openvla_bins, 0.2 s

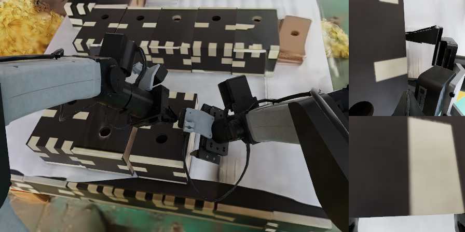R 59 56 691, -52 22 82, 16 -93 34, 90. L -6 3 609, 66 30 69, 75 -23 -62, 0. Camera 659, -11 -58 -81

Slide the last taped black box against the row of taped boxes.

129 129 128 128 128 128 235 128 129 129 129 127 128 0
